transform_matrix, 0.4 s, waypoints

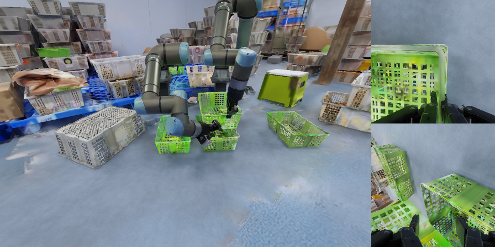R 653 155 178, -60 65 -46, -7 -62 -78, 53. L 616 217 258, -20 -9 -98, 98 8 -20, 7. Camera 1374 49 626, -87 -7 -48, -7 100 -3
right matrix: 0.795 -0.070 -0.603 0.653 0.438 -0.621 0.650 0.155 -0.420 -0.781 -0.463 0.178; gripper: 0.053
left matrix: -0.099 0.976 -0.195 0.616 0.992 0.083 -0.091 0.217 -0.073 -0.203 -0.977 0.258; gripper: 0.007

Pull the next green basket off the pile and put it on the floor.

right matrix: 0.794 -0.071 -0.603 0.653 0.439 -0.620 0.650 0.155 -0.420 -0.781 -0.462 0.178
left matrix: -0.107 0.979 -0.174 0.614 0.991 0.091 -0.100 0.329 -0.082 -0.184 -0.980 0.259; gripper: 0.000
